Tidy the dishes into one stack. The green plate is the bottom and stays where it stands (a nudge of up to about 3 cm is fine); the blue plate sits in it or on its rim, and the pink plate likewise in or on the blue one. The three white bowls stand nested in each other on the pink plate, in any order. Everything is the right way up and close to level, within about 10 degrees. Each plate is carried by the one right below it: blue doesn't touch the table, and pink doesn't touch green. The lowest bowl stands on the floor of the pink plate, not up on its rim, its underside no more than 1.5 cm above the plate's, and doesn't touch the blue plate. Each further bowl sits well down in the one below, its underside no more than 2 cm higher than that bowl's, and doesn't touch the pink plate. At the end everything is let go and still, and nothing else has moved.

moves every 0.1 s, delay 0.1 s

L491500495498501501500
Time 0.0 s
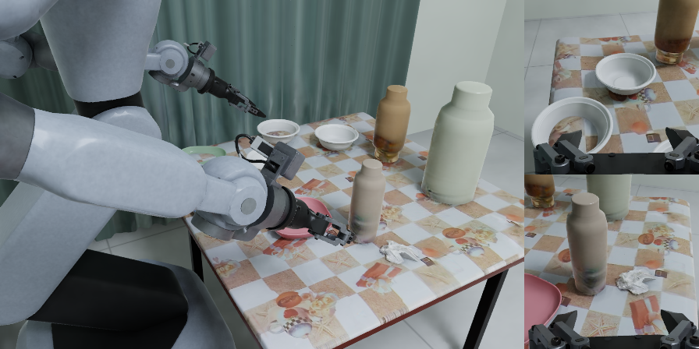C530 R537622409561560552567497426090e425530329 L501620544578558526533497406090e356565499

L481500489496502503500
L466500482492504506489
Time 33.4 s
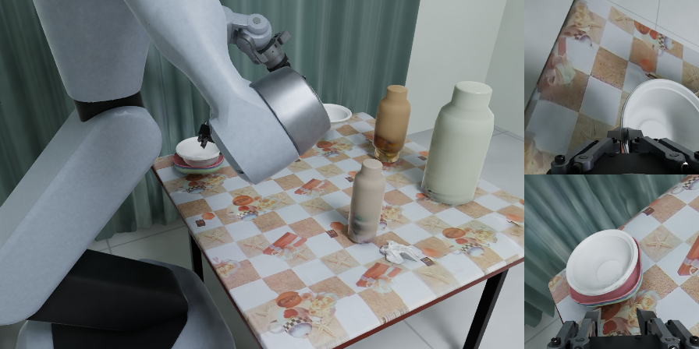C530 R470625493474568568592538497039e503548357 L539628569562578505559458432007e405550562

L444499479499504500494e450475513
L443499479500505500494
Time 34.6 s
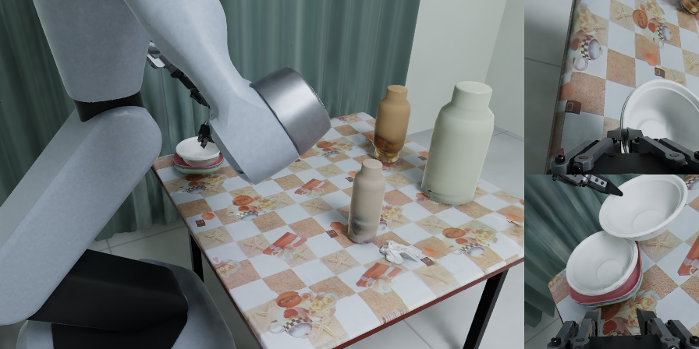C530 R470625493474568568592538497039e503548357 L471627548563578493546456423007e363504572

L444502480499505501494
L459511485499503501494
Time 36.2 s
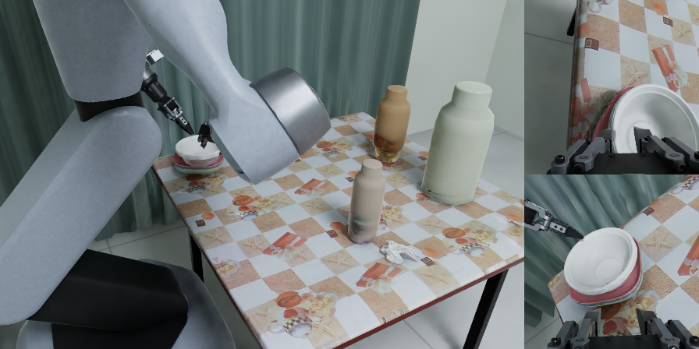C530 R470625493474568568592538497039e503548357 L450635541561578490542456420023e363499573

L497491500
L493484501
L486473502500500501523
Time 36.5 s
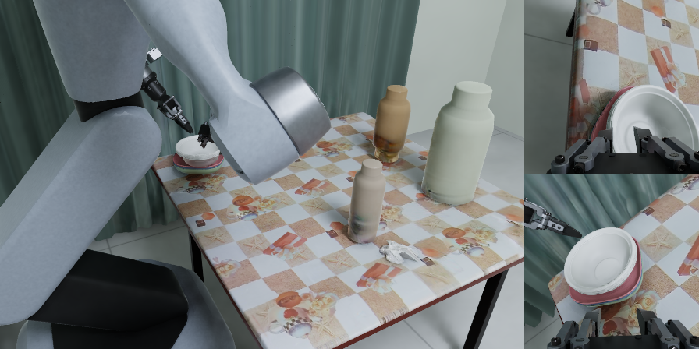C530 R470625493474568568592538497039e503548357 L449634541562578490542456421023e363497573

L481465502499500501523
L479460501499501500540
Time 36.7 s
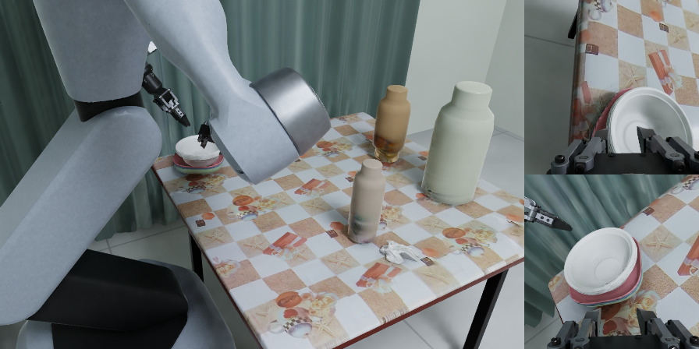C530 R470625493474568568592538497039e503548357 L446627542562578490542456421036e367487575

L478461501500501501532
L481468500500501501538
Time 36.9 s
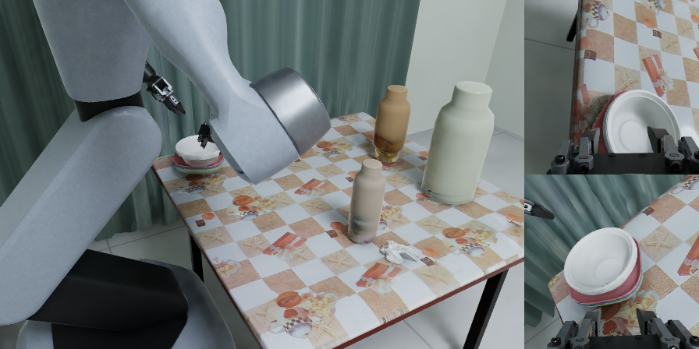C530 R470625493474568568592538497039e503548357 L442619543562578489542456421060e373476576

L486475500500500501523
L491487500500500501513
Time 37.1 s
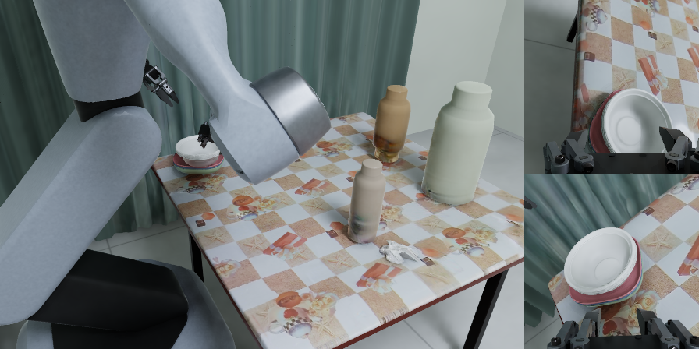C530 R470625493474568568592538497039e503548357 L440614543562578489541456420078e377469576

L497495500
hold
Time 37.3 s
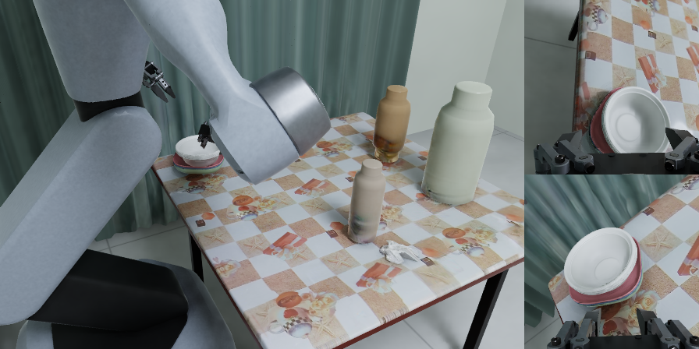C530 R470625493474568568592538497039e503548357 L437611543561578489542456421090e379465575

hold
hold
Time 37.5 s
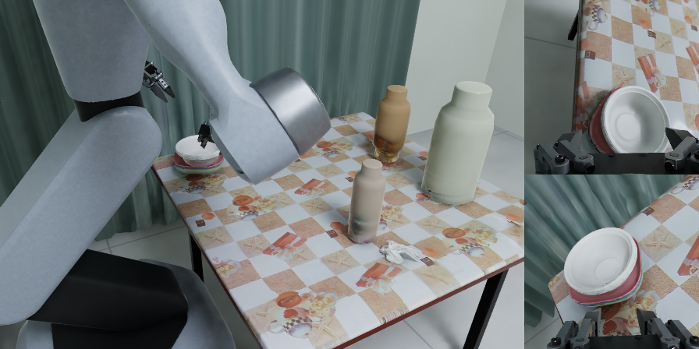C530 R470625493474568568592538497039e503548357 L437611543561578489542456421090e379465575

hold
hold
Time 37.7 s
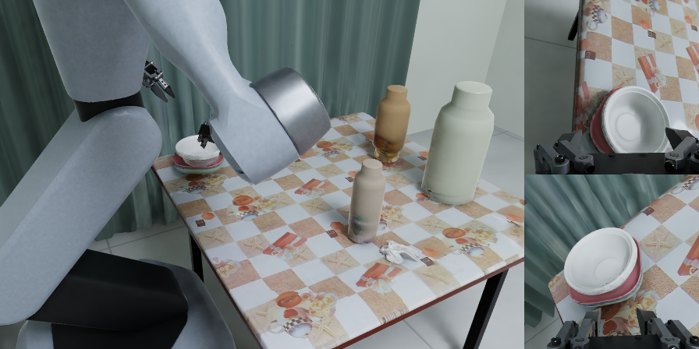C530 R470625493474568568592538497039e503548357 L437611543561578489542456421090e379465575

hold
hold
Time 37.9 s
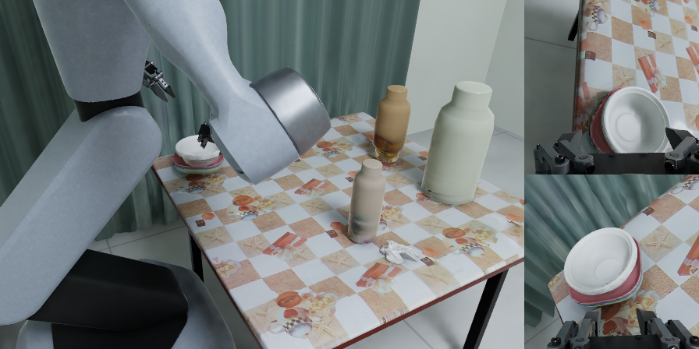C530 R470625493474568568592538497039e503548357 L437611543561578489542456420090e379465575

hold
hold
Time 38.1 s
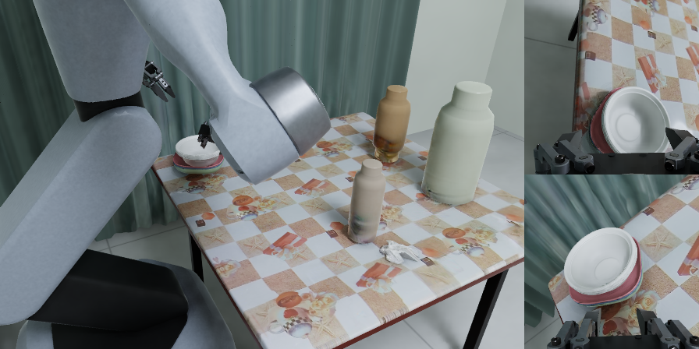C530 R470625493474568568592538497039e503548357 L437611543561578489542456420090e379465575

hold
hold
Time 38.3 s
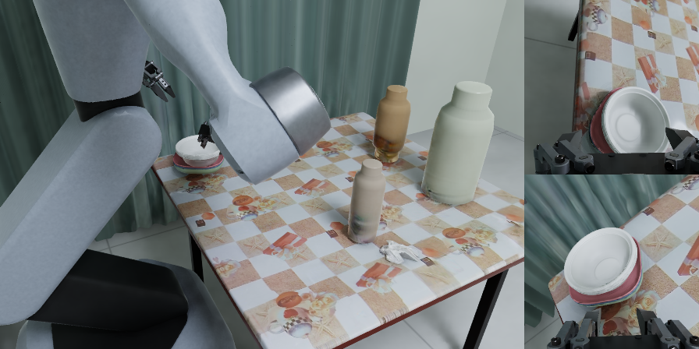C530 R470625493474568568592538497039e503548357 L437611543561578489542456420090e379465575

hold
hold
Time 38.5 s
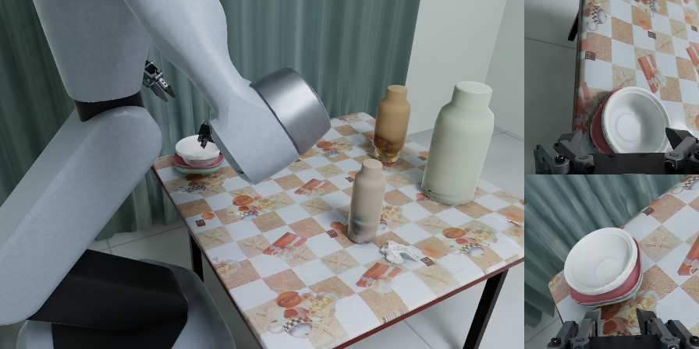C530 R470625493474568568592538497039e503548357 L437611543561578489542456420090e379465575

done
